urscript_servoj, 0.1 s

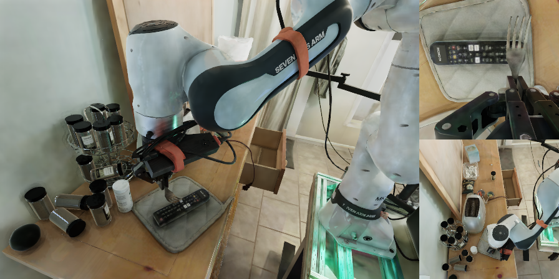R joints 6 9 31 -115 -12 123 71, 484 333 427, 7 -5 -100, 46 89 -1, 7. Camera 236 610 795, 36 -76 -54, -89 -45 5
servoj([0.1127, 0.1546, 0.5430, -2.0069, -0.2097, 2.1544, 1.2451])
rq_move(235)

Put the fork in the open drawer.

servoj([0.0679, -0.0028, 0.5123, -2.1765, -0.1351, 2.2130, 1.3263])
rq_move(255)
